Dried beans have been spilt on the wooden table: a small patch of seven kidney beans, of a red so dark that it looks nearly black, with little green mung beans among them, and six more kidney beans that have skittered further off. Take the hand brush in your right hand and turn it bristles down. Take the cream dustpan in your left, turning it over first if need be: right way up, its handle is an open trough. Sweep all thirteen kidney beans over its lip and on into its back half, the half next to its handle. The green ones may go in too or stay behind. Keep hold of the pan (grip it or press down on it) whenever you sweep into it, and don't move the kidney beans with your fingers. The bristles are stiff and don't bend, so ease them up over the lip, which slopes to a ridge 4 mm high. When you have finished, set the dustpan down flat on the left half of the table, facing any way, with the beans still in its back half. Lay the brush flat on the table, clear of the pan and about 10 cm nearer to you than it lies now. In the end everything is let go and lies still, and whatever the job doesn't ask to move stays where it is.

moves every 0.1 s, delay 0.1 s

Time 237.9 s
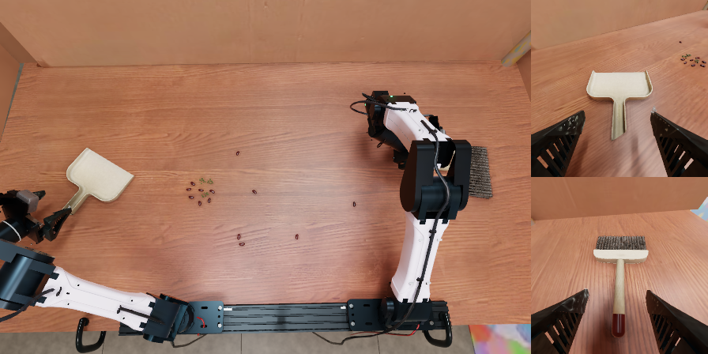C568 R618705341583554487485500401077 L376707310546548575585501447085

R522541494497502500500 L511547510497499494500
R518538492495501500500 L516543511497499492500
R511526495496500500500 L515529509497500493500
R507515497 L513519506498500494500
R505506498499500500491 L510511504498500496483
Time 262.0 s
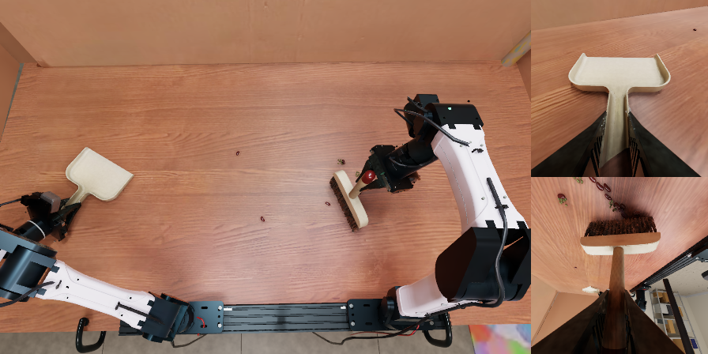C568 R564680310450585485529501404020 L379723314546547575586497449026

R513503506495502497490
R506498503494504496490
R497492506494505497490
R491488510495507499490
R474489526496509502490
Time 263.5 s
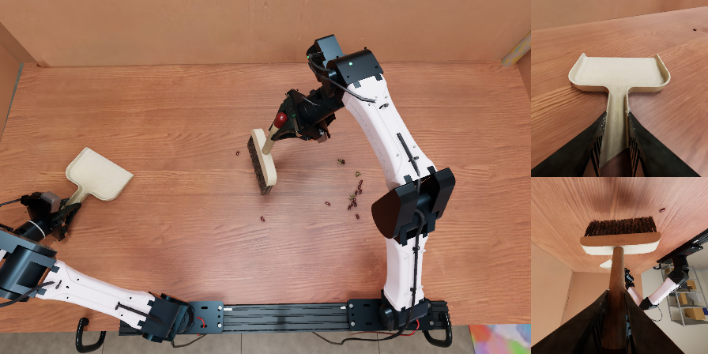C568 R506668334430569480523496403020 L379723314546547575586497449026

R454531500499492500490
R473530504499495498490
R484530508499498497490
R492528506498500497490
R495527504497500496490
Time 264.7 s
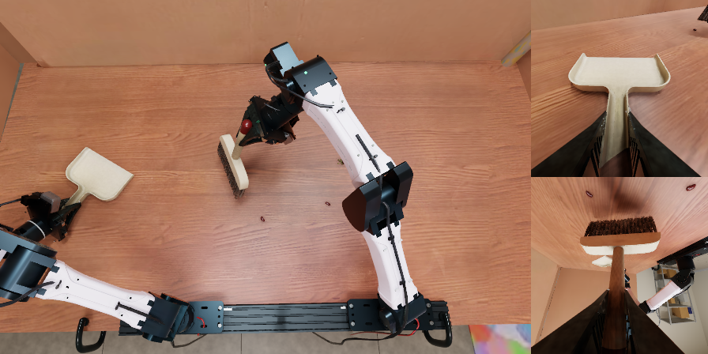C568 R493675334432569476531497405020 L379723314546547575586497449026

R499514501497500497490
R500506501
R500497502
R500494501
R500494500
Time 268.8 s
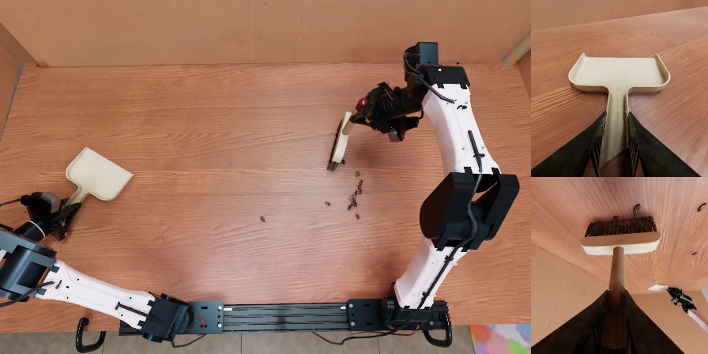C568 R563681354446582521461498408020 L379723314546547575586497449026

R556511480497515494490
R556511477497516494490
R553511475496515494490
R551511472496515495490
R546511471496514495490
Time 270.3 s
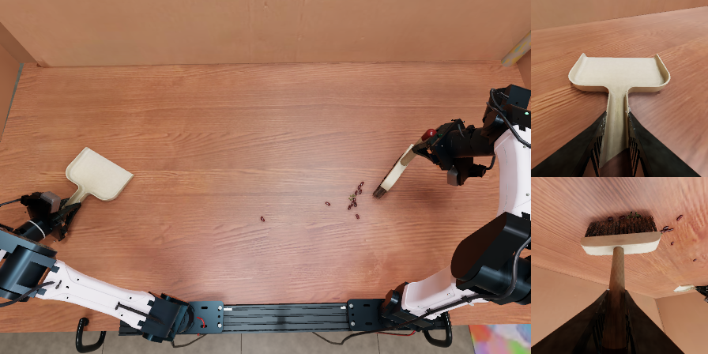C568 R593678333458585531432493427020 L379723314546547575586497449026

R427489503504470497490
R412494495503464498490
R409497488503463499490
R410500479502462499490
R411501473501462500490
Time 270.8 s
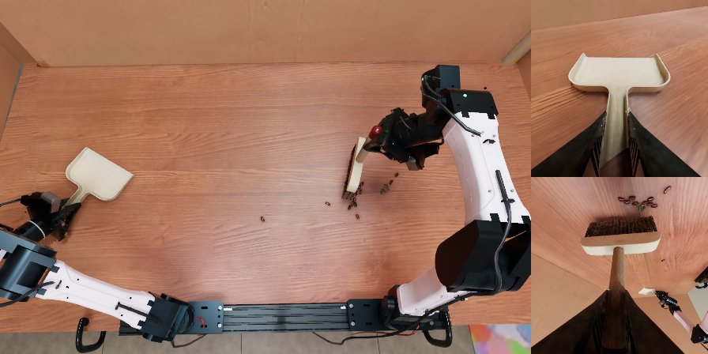C568 R557675330450586511474497404020 L379723314546547575586497449026

R414502464501462501490
R418502458501463501490
R422502450501464501490
R423501446501464502490
R431502445501468502490
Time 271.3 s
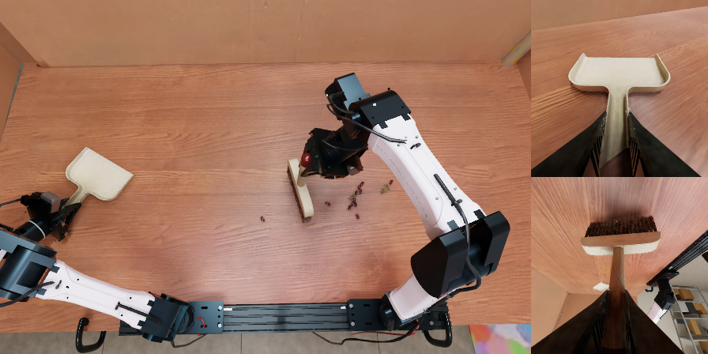C568 R526674313451586487521497402020 L379723314546547575586497449026

R437504446501471502490
R452507452501477502490
R462509456500481501490
R476509469500487501490
R486510477499491499490
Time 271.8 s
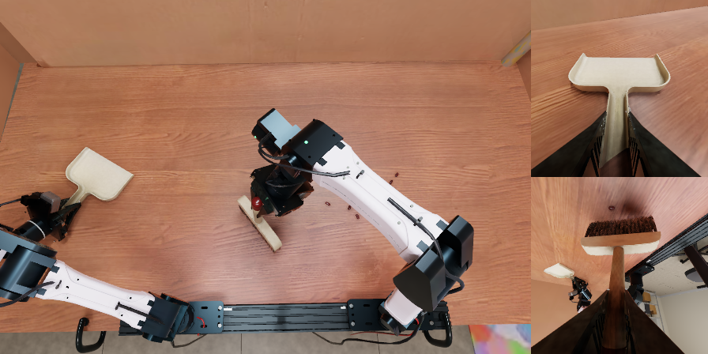C568 R502675290458586470557499418020 L379723314546547575586497449026

R494511488498495499490
R498510495498497499490
R500510498
R500510498
R500510498
R500510498
R500509498
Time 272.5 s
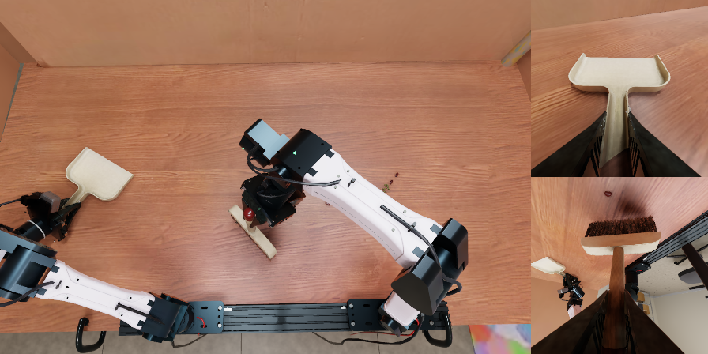C568 R501676288459586468560499420020 L379723314546547575586497449026

R500506499
R500503500
hold
hold
hold
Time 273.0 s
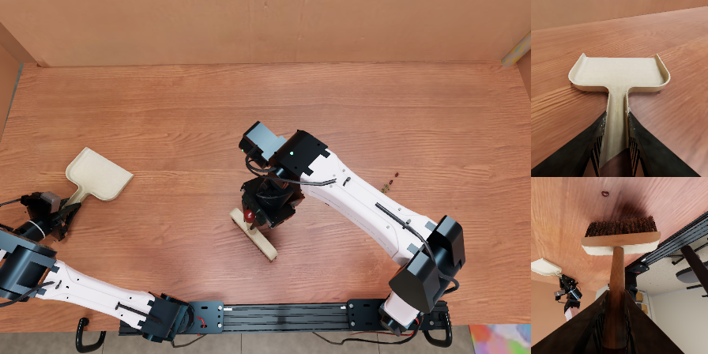C568 R501677287460585467561497421020 L379723314546547575586497449026

hold
R498502502501501500490
R497504504502502501490
R497509503
R500513501
R504513500
R508512500
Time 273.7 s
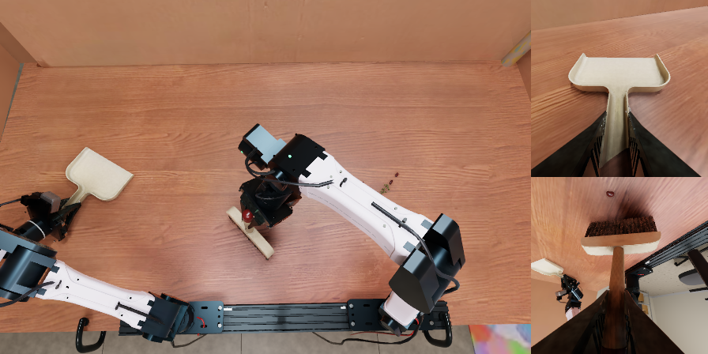C568 R500681289458585468561500420020 L379723314546547575586497449026

R515509504500504498490
R521510508499506497490
R527510514499509496490
R534510518499511495490
R541510522501513493490
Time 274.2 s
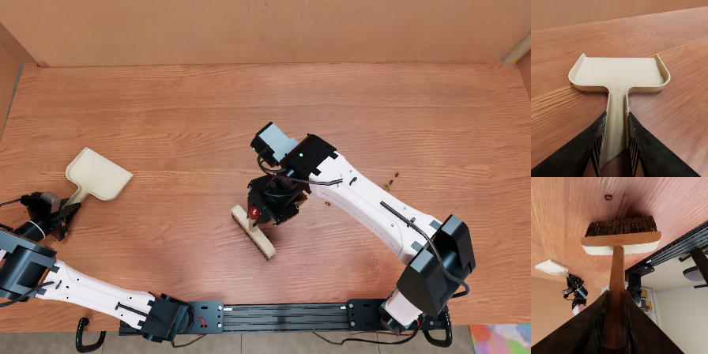C568 R504681291452581468555499416020 L379723314546547575586497449026

R547510526503514492490
R551509529504515492490 L500498500
R554509530505517491490 L500496500
R556509528505518490490 L501492501
R557508526504518490490 L502487502
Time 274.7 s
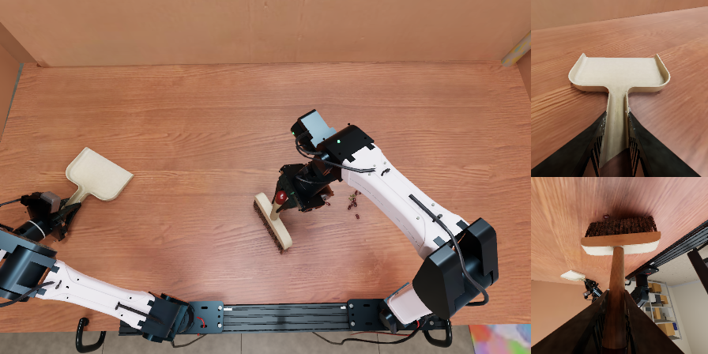C568 R518682299445580475538497407020 L379723314547547575586497449026

R558509524504518489490 L507479506499502501490
R559509522504518489490 L513473511498503501490
R558509517503517489490 L523471519496505502490
R557509514502517489490 L532474523494507501490
R555509511502516489490 L541478526492508501490
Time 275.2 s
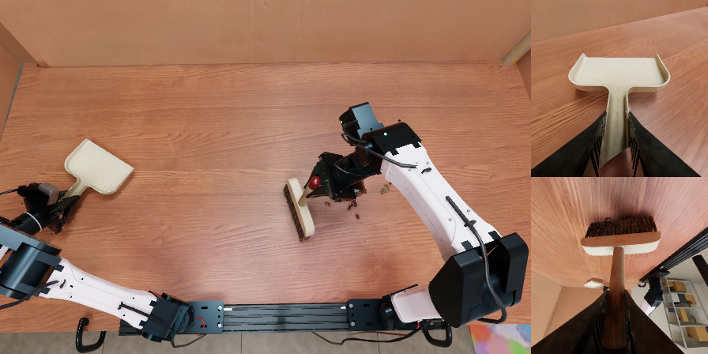C568 R534682306441580487518497402020 L383714318548548573584499445026

R555509509502516489490 L546482527491508501490
R555509506501516488490 L549485526490508501490
R555509503501516488490 L550486525490507502490
R554509501500516488490 L551488522490506502490
R553509499500515488490 L552490520489506503490
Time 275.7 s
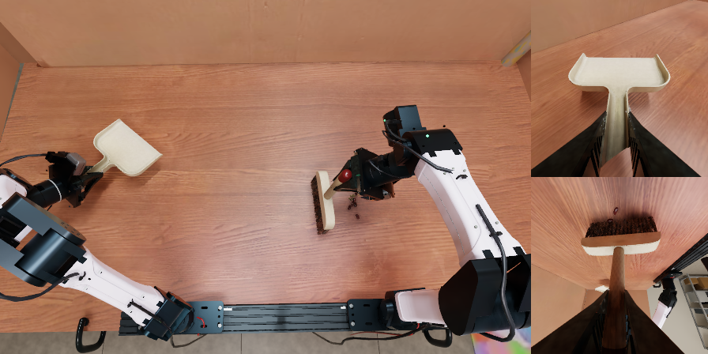C568 R551682310439580502494498400020 L404704332556556561575498433026

R548509496499513489490 L553492517490505503490
R543508493497512489490 L553494515490505503490
R533504492496509489490 L554496512491504503490
R524499491495507489490 L554497510492504504490
R518493491497503489490 L556498507492503504490
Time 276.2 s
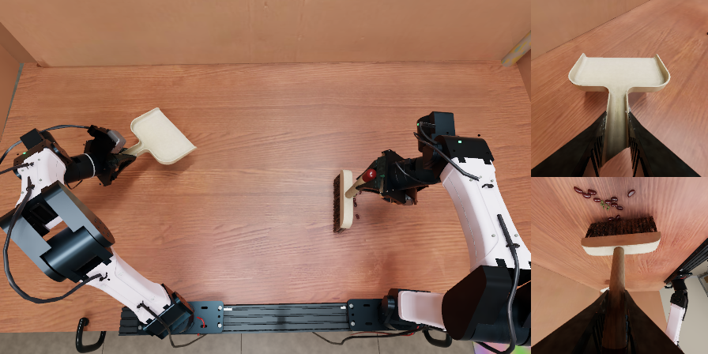C568 R561681309441580508482497402020 L427699339559564550566498425026

R517487492499500488490 L556499505492502504490
R520481495505489485490 L556501501493502504490
R523475500512479482490 L555502498494501504490
R531477504520459478490 L555504495495501504490
R538483503523442475490 L555504493495500504490
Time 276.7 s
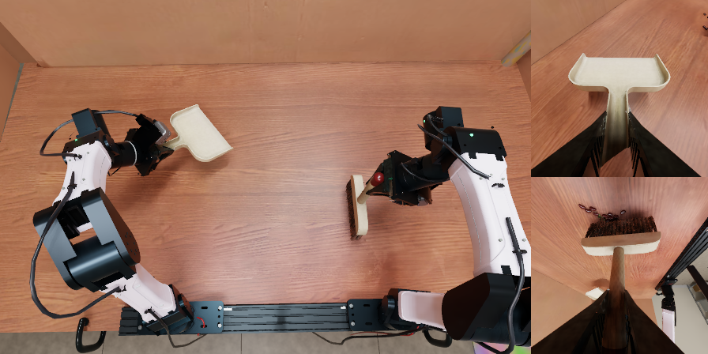C568 R566676306451587502494499400020 L449697342559568544560500420026

R544493497521429474490 L554506489495500504490
R548499492518422474490 L553507487496499503490
R550502490514418477490 L551509484497499503490
R551502490510416479490 L550510481497498502490
R553499498507415480490 L549511478498498501490
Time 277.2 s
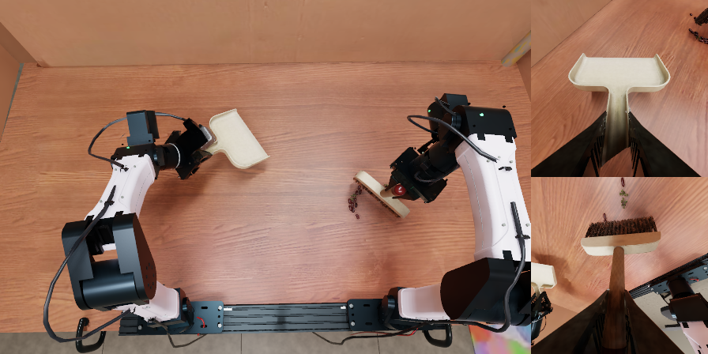C568 R581676305481597487580508440020 L476697337559569541554504416026

R554495504505414481490 L548512476498498501490
R556490518503415481490 L545514472498498500490
R557486528501415480490 L543516470499497499490
R558482542498416478490 L540519467499497498490
R560479551495417475490 L538520465498497497490
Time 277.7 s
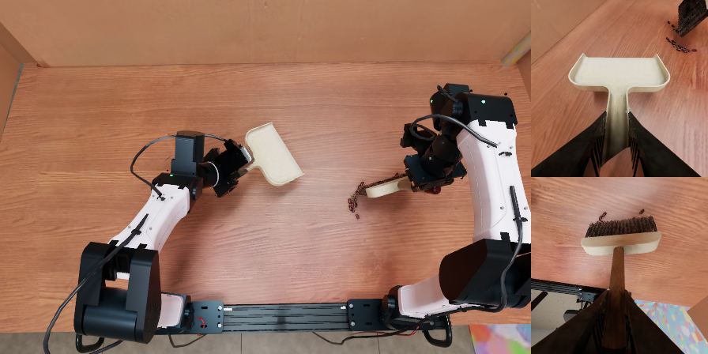C568 R597675315513599490592493540020 L498699325564565541549507413026

R560479556490419473490 L534523462498496496490
R560480555484422470490 L531524461498496496490
R556485547480432471490 L527526458497496495490
R552489539477440472490 L524528458497496494490
R540496525481459477490 L520530458497496493490
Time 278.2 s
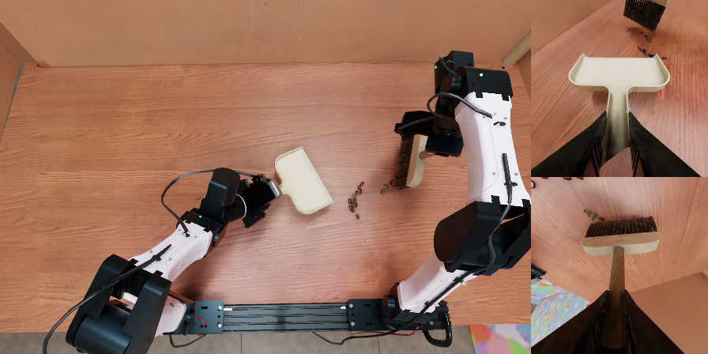C568 R611674339541591505519487597020 L515706308573556540544506411026

R529500515487474483490 L516532458496496493490
R517502502494489489490 L509535463493496496490
R510507492498499493490 L503537467491495498490
R507509485498502495490 L499529479493494499490
R506502485501503495490 L497524486494494501490
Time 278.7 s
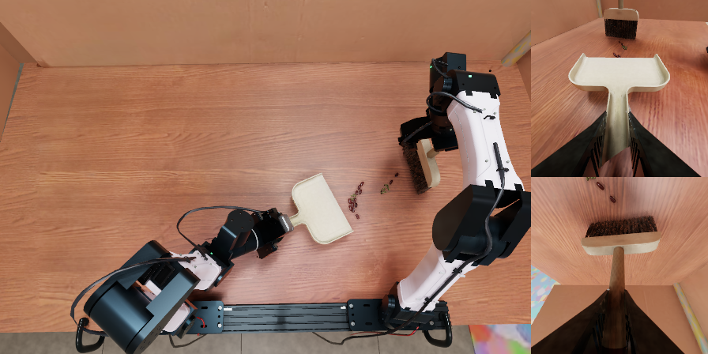C568 R615681342548587506497495600020 L523712292581545537541501409026

R505503484500503496490 L494519493495494503490
R504508484498502496490 L493514498497494503490
R504511484496502496490 L493511501498494503490
R504513483494502497490 L493511501498495503490
R505513485493503497490 L493511500498496503490
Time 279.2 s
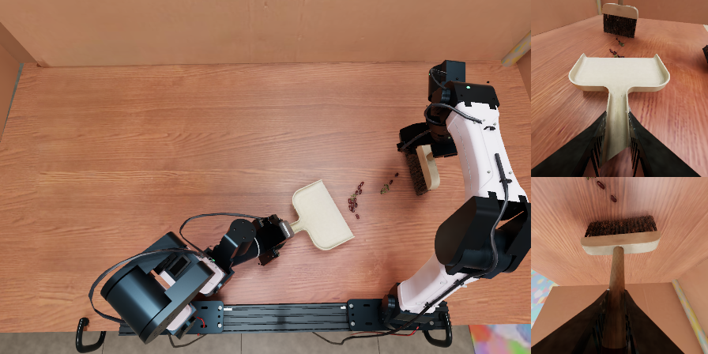C568 R614680340550586510496490599020 L523714291581546537543498410026

R505513486493503498490 L493511500499496503490
R506513487493503498490 L494508500499497503490
R506513487493503498490 L496505501499498502490
R506513487493503498490 L498502501
R506513487493503498490
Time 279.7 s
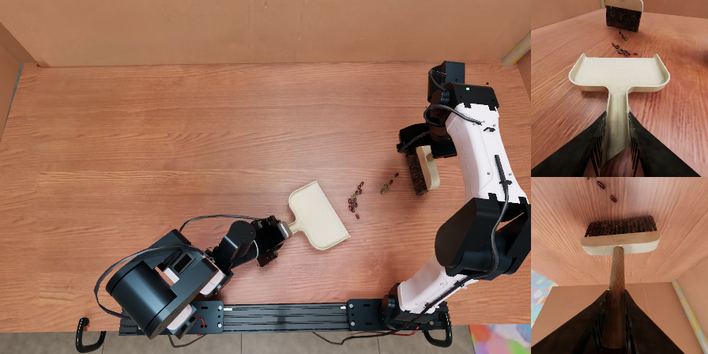C568 R614680340550586510496490599020 L522717291578549539546498411026

R506513487493503498490
R506513487493503498490
R506513487493503498490
R506513487493503498490
R506513487493503498490
R506513487493503498490
R505513487493503498490
R501506498493503497490
R497500509493503497490
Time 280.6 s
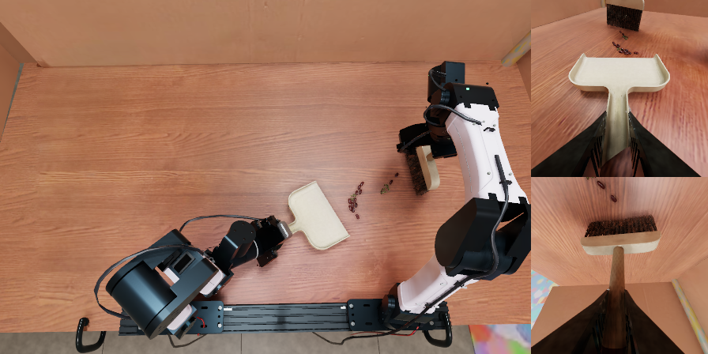C568 R614680339550586509496491600020 L522717291578549539546498411026

R498500510494503497490
R499497509500502497490
R501496504501502498490
R502497502
R502496503501502498490
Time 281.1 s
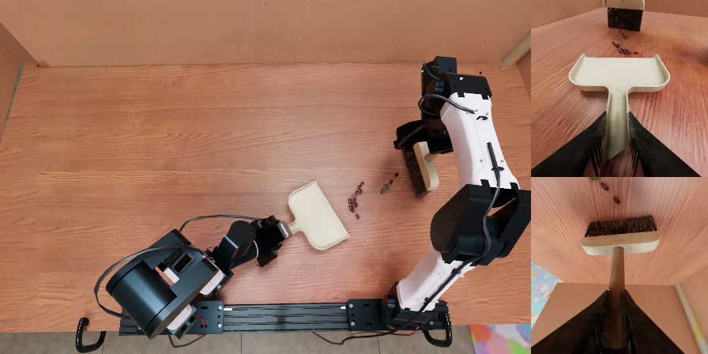C568 R613681341551586504497498600020 L522717291578549539546498411026

R502496503501502498490
R501496502
R501497501
R502497501
R502497501
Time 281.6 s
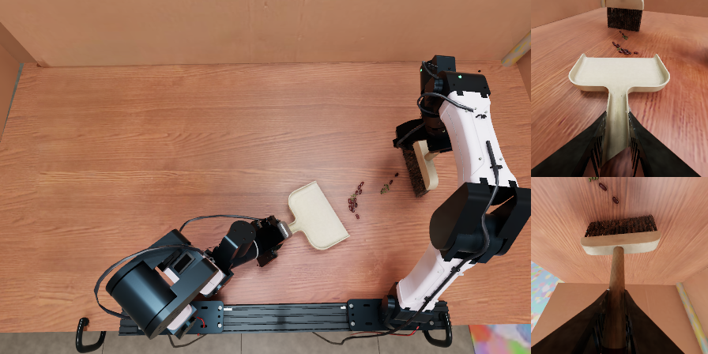C568 R613681342551586503498498600020 L522717290578549539546498411026

R502497501
R502497500
R502497500
R502497500
R501497500
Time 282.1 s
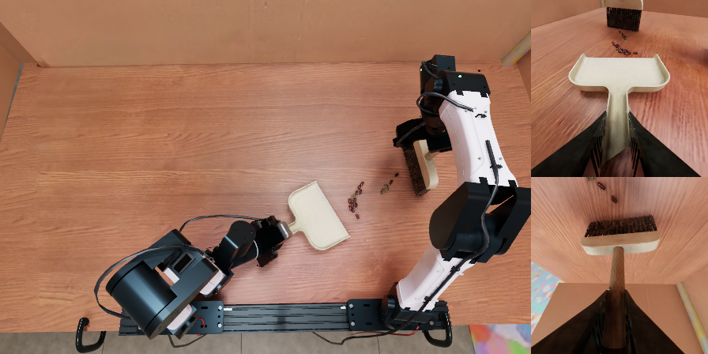C568 R613681342552586503499497600020 L522717290578549539545498411026

R501498499
hold
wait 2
R500502501501499500490 L506500501500500502490
R500504503 L511500501499500505490
R498508502501497500490 L518497505500499505490
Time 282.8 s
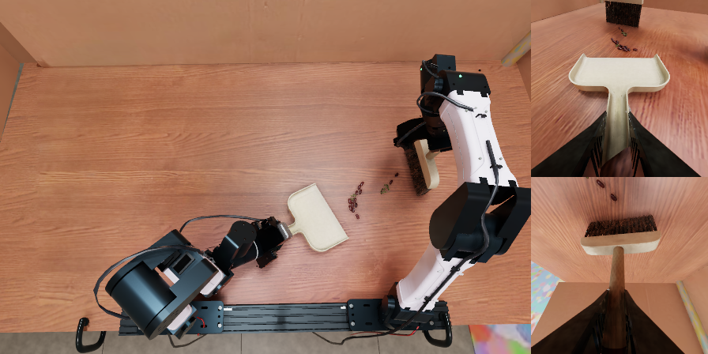C568 R614681342552585504499496600020 L521719289577553537545497411026

R497512499500495500490 L522492512502498504490
R490512492498491500490 L516498512502497503490
R485513487497489501490 L509503511502496501490
R479513480497488502490 L505507509501497501490
R473513475496487503490 L504509507500497501490
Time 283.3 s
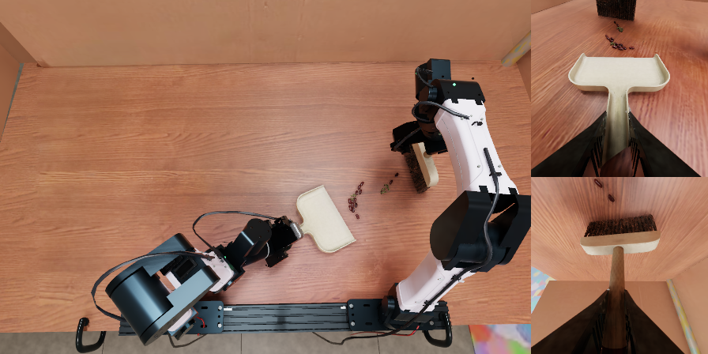C568 R610680342555583513488493599020 L527719290575556536544498410026

R468514470495491504490 L503506506
R465513470496495505490 L501506505
R463512473497497505490 L501505505501498502490
R461511474498499506490 L501505504501498502490
R461510476499499507490 L501505504501498502490
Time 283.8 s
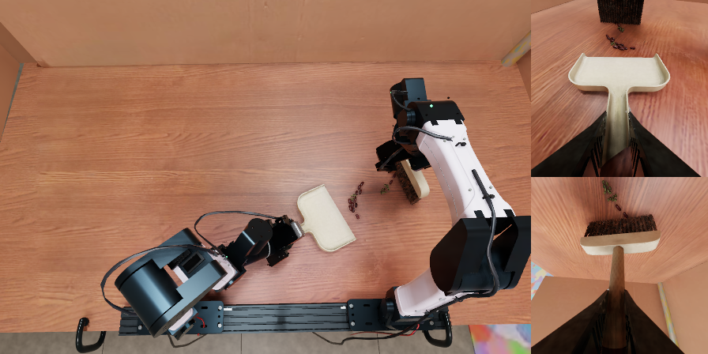C568 R598681333556581516478497597020 L527720290575555536544498410026

R461510477499499507490 L501505504500498502490
R461510476499499507490 L500504504
R461510476499499507490 L498504503
R461510475499500507490 L498504501
R462510475499500508490 L497504501
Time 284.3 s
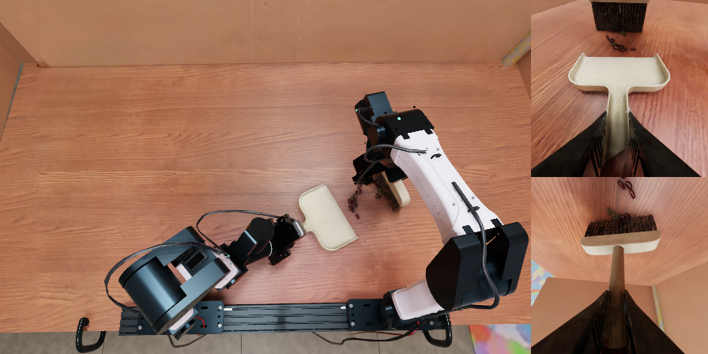C568 R586681328555581519472497596020 L529720291575555536544498410026

R462510475498500508490 L497504501
R463510474498500508490 L497503501
R464510474499500507490 L497503500
R464510474498500508490 L497503500
R471510478498501507490 L497503500
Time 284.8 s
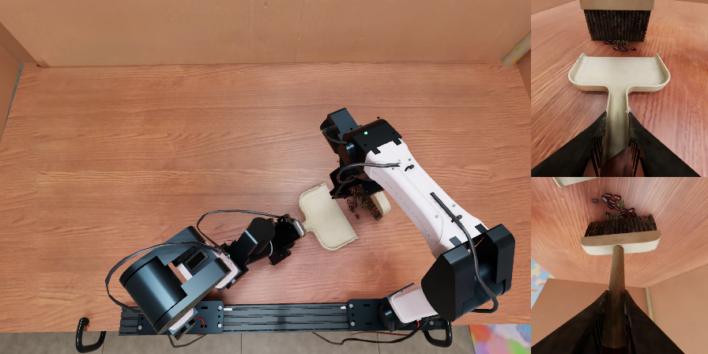C568 R570681321554581523465497594020 L529720291575555536545498410026

R477510482497501507490 L497503500
R487507487496501507490 L497503500
R493504490495500506490 L497503500
R496502493496501507490 L497503500
R497499495498502507490 L497503500
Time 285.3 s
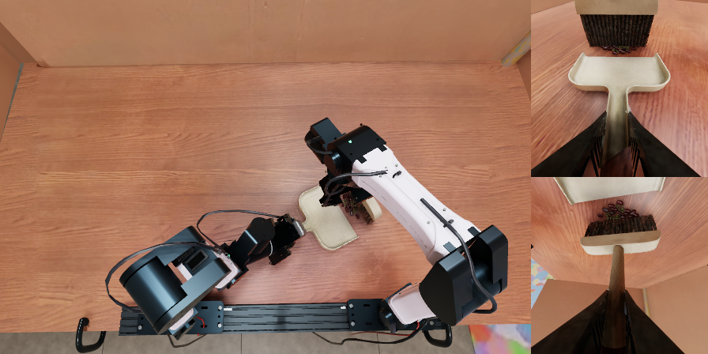C568 R566681319553582523464497593020 L529720291575555536545498411026

R497499496498502507490 L497502500
R497500496498501506490 L498502500
R497500496498501506490 L498501500
R497500496499501505490
R498500496499501505490
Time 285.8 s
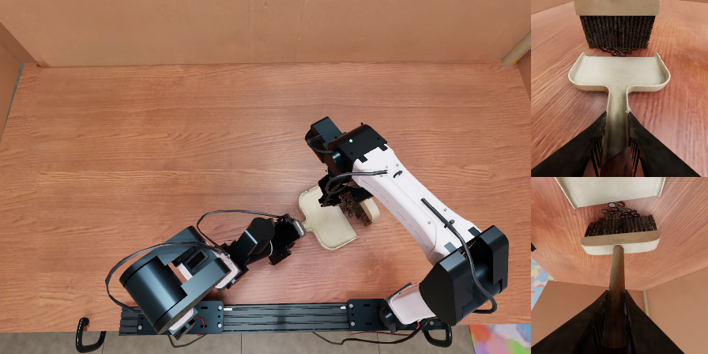C568 R566681319551583523464497593020 L529720291575555537545499411026

R498500496499501505490
R498500497499501505490
R498500497499501504490
R498500498
hold
hold
